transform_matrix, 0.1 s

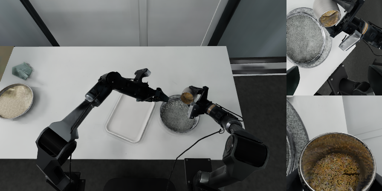R 394 -265 116, 74 55 -39, 55 -14 83, 75. L 315 -95 245, -5 -77 -63, -32 -59 75, 93. Camera 22 -47 926, 41 2 -91, 1 -100 -1
right matrix: -0.397 0.545 0.738 0.394 0.825 -0.141 0.547 -0.265 0.402 0.826 -0.394 0.116; gripper: 0.075
left matrix: 0.947 -0.317 -0.050 0.315 -0.237 -0.586 -0.774 -0.095 0.216 0.745 -0.631 0.245; gripper: 0.093

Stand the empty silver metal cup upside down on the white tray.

right matrix: -0.505 0.468 0.725 0.394 0.842 0.081 0.534 -0.259 0.192 0.880 -0.435 0.115; gripper: 0.033
left matrix: 0.947 -0.316 -0.050 0.315 -0.237 -0.587 -0.774 -0.095 0.215 0.746 -0.631 0.245; gripper: 0.094
